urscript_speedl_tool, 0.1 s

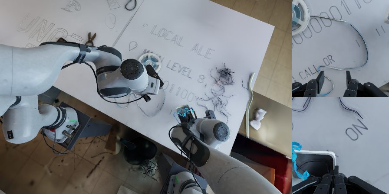R 262 871 41, -4 99 13, 31 14 -94, 4. L -16 739 200, 8 100 5, 53 0 -85, 46. Camera 943, 0 97 23, 100 0 0

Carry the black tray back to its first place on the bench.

speedl(in_tool([0.002, -0.003, -0.017, 0.00, 0.00, 0.00]), a=5) # right
rq_move(255) # right
speedl(in_tool([0.000, 0.000, 0.000, 0.00, 0.00, 0.00]), a=5) # left
rq_move(127) # left
